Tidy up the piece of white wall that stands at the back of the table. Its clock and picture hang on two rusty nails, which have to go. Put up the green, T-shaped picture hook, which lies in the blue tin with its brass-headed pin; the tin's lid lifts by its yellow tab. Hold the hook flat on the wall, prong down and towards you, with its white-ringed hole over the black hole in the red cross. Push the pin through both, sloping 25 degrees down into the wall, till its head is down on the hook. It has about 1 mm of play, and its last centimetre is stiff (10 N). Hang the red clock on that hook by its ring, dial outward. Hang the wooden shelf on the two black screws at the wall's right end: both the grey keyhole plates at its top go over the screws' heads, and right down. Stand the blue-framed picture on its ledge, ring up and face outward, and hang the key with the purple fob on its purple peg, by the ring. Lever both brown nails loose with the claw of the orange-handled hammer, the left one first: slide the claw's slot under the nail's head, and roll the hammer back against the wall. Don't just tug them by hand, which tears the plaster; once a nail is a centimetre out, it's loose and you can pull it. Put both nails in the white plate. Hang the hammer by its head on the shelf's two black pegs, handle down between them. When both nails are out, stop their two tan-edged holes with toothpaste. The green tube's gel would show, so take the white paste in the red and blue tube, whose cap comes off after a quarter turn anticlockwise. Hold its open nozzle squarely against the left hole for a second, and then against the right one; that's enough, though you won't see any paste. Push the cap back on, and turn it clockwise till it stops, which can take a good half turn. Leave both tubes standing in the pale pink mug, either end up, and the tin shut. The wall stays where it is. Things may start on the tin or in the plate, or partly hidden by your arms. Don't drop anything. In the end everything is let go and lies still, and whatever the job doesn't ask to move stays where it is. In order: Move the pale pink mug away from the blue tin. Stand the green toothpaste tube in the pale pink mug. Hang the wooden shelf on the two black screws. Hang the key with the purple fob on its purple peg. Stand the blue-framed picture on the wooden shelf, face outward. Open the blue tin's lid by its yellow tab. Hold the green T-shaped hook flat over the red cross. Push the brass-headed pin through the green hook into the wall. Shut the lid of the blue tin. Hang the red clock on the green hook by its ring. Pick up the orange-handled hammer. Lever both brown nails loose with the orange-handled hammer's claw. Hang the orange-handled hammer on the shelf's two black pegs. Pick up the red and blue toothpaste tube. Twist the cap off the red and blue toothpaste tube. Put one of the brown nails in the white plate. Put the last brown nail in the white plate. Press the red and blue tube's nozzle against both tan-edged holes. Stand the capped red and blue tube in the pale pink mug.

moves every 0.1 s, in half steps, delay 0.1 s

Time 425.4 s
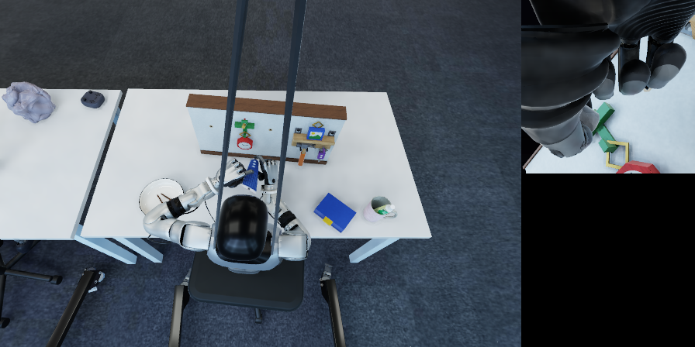C561 R498721385412486546537418544016e540734314 L494708362578559520552420529018e419710321

R494496494 L497500508
R494496494 L497500508
R494496494501490490490 L497500508501504516490
R492496495500484480490 L497498508502510530490
R491494493500480472490 L497496508503516538490
R491496493498480470490 L496498506503516538490
R494498494498480468490 L498498506501518538490
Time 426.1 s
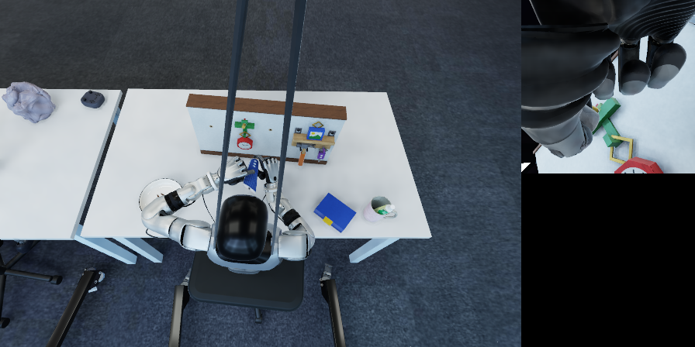C561 R498721385408499539521414547016e544732316 L495707362567573515570432521018e419705325

R494500494498480468490 L498498506501518538490
R494502494498480468490 L498500504501518540490
R494502494496480468490 L498500502501518540490
R496500494496480468490 L498500502501518540490
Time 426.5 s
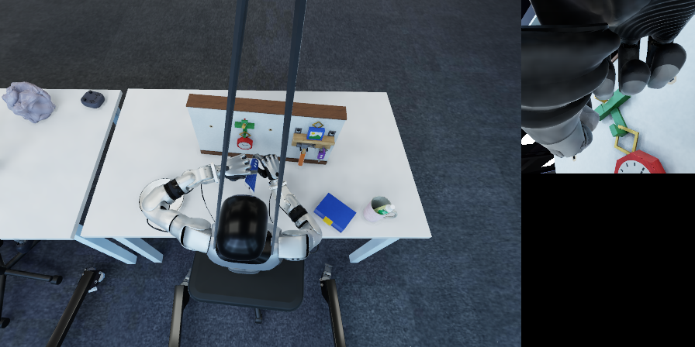C561 R498721385406517529499413549016e550728318 L495707363548587511587451510018e421698331

R496500494496482468490 L500500504501518538490
R496502494496482470490 L500500504501518538490
R496500494496480470490 L500500504501518540490
R496500494496478470490 L498500502501518540490
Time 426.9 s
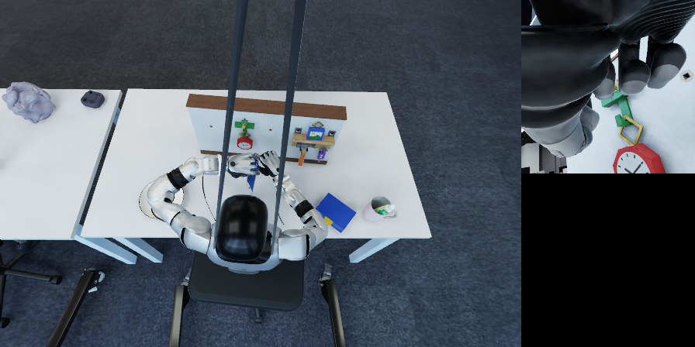C561 R498720385409535521479416550016e553723320 L496706363528596508596473498018e426693338

R495502492494478468490 L498502500499518542490
R495504492494480468490e507478515 L498504500499518540490
R498502494494480468490e505478516 L498502500501518542490
R495502492496484478490 L494506500500514530490
